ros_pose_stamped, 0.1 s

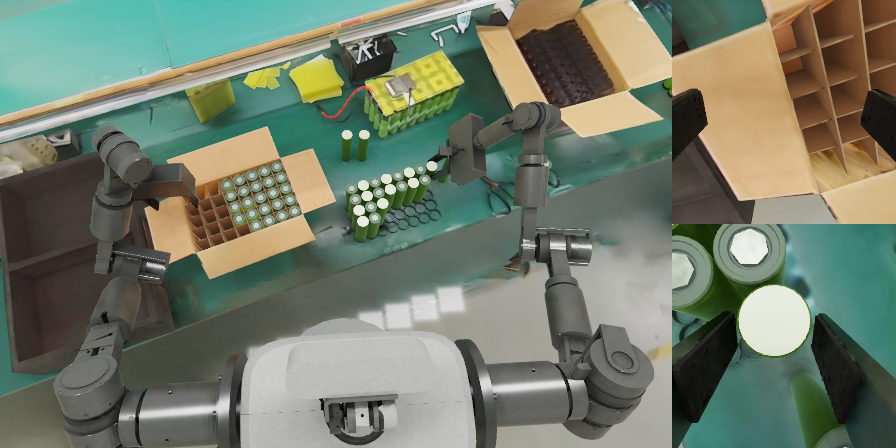R 588 -285 125, 5 46 -88, 99 -11 0, 44. L 482 411 219, 1 -4 -100, 0 -100 4, 94. Camera 38 23 1234, 34 -2 -94, -6 -100 0
right_pose: {position: {x: 0.5879, y: -0.2854, z: 0.1248}, orientation: {x: -0.723, y: -0.647, z: -0.180, w: 0.160}}
right_gripper: {position: 0.0441}
left_pose: {position: {x: 0.4821, y: 0.4109, z: 0.2193}, orientation: {x: 1.000, y: -0.002, z: 0.006, w: 0.020}}
left_gripper: {position: 0.0940}

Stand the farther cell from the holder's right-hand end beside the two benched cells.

right_pose: {position: {x: 0.5873, y: -0.2851, z: 0.1225}, orientation: {x: -0.723, y: -0.647, z: -0.179, w: 0.161}}
right_gripper: {position: 0.0431}
